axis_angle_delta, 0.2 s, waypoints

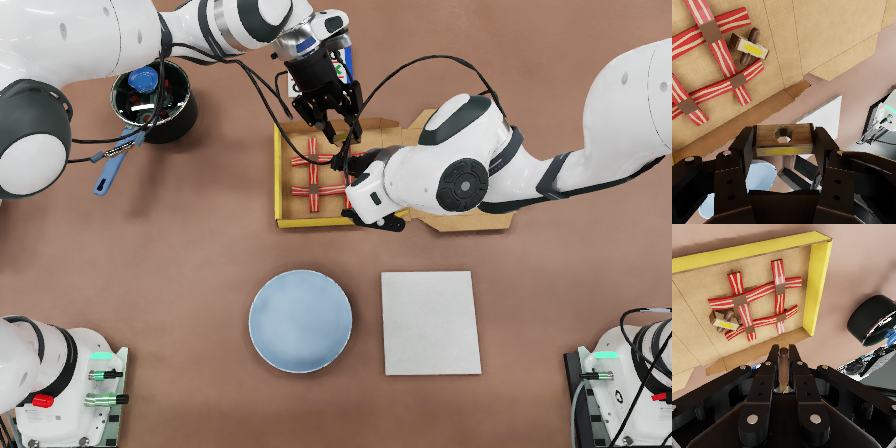R 342 5 173, 49 40 -77, -2 89 45, 12. L 405 10 177, -48 -41 -77, -15 -83 53, 52. Camera -108 16 1032, 36 1 -93, 0 -100 -1

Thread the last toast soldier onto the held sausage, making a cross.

right position: 0.1 0.3 -0.4; rotation: -0.05 0.92 0.40 0.4; gripper: 0.0
left position: 0.0 0.0 0.0; gripper: 1.1
